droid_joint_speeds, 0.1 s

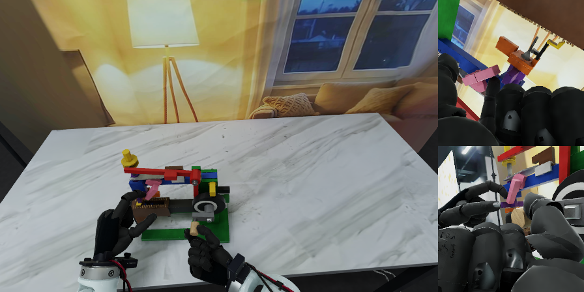R joints -102 -74 54 -92 98 17 8, 350 56 159, 86 24 46, 1 -90 44, 16, tips 20 -131 199, 27 -142 195, -1 -111 118, 8 -116 107, 22 -114 97. L joints -70 66 104 -90 49 -17 51, 407 176 178, 51 -86 0, 80 47 38, 45, tips -23 128 201, -11 174 196, -10 125 107, -2 127 93, 8 125 80. Camera 77 -4 704, 72 -1 -70, -4 -100 -2

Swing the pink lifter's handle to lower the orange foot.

[0.00, 0.00, 0.00, 0.00, 0.00, 0.00, 0.00, 1.00, 0.000, 0.000, 0.000, 0.000, 0.000, 0.000, 0.000, 0.000, 0.000, 0.000, 0.000, 0.000, 0.000, 0.000, 0.000, -0.02, 0.02, 0.03, 0.05, 0.02, -0.01, 0.03, 0.51, 0.000, 0.000, 0.000, 0.000, 0.000, 0.000, 0.000, 0.000, 0.000, 0.000, 0.000, 0.000, 0.000, 0.000, 0.000]
